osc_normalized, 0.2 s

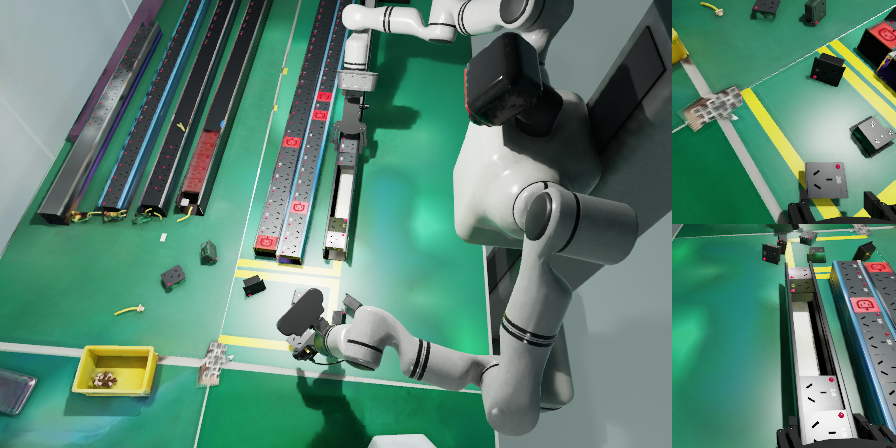R 322 -262 70, 1 57 -82, 100 -1 0, 61. L 355 280 58, 35 -24 -90, -57 -82 0, 61. Camera 262 546 1014, 6 -51 -86, -99 -11 0

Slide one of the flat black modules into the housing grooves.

[0.000, 0.000, 0.000, 0.000, 0.000, 0.000, 0.34, 0.002, 0.002, 0.000, 0.000, 0.000, 0.000, -0.97]
